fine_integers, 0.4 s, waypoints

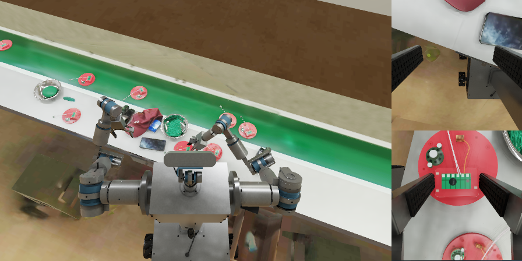R 359 23 71, 5 44 -90, 99 -12 0, 63. L 407 409 141, -2 -2 -100, 2 -100 2, 93. Camera -187 -8 1364, 47 -1 -88, 1 -100 2
35895,2265,7061,-20952,-18588,-4878,6324,40690,40867,14126,31253,245,-345,9307

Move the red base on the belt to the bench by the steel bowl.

35781,2305,5245,-20940,-18581,-4735,4602,40696,40867,14134,31253,250,-301,9308
